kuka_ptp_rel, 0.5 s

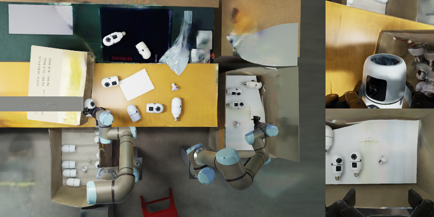R joints 23 -76 123 -137 -90 -156, 307 -627 600, 0 1 -100, -100 1 0, 87. L joints 91 -85 133 -150 -64 2, 434 515 659, 16 46 -87, -9 89 45, 68. Camera 520 190 2660, -4 -8 -100, 0 -100 8

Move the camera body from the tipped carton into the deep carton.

R: GRIP(87.6)
L: PTP_REL {A1 11.49, A2 -14.01, A3 6.03, A4 15.01, A5 -20.16, A6 9.87}
L: GRIP(27.1)
